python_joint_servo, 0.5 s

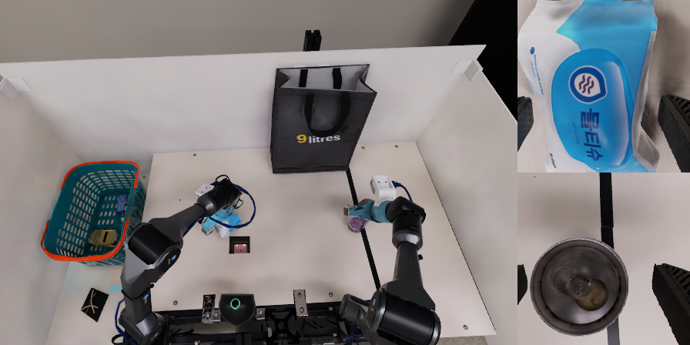R joints -28 72 -48 15 46 -31, 285 -373 277, 45 -1 -89, -3 -100 0, 94. L joints -39 114 -79 15 62 -94, 329 98 176, 13 19 -97, 75 -66 -3, 94. Camera -87 -21 1114, 54 -2 -84, -5 -100 -1
right.servo_j([-0.482, 1.255, -0.835, 0.260, 0.811, -0.545])
right.gripper.move(0.094)
left.servo_j([-0.678, 1.995, -1.383, 0.261, 1.074, -1.639])
left.gripper.move(0.094)

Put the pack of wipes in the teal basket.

right.servo_j([-0.474, 1.255, -0.835, 0.258, 0.806, -0.541])
right.gripper.move(0.095)
left.servo_j([-0.667, 2.000, -1.369, 0.267, 1.054, -1.640])
left.gripper.move(0.095)
